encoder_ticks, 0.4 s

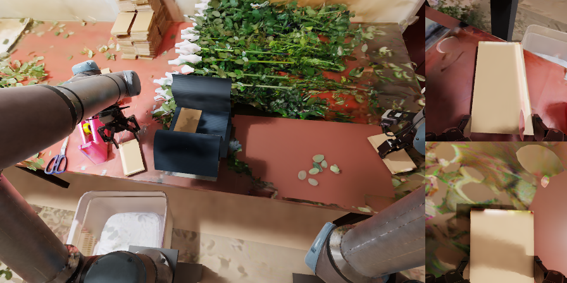R joints 54 -77 127 -139 -90 -53, 437 -464 18, -1 0 -100, -30 95 0, 78. L joints 100 -63 102 -102 -97 -13, 441 486 17, -42 -19 -89, -43 90 1, 77. Camera 51 27 781, 47 14 -87, 9 -99 -11
2658,1169,3489,472,1018,1442,78,3184,1331,3211,888,945,1898,77

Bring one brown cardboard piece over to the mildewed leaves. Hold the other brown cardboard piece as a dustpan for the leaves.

2658,1150,3481,496,1018,1442,38,3184,1316,3205,905,946,1898,37
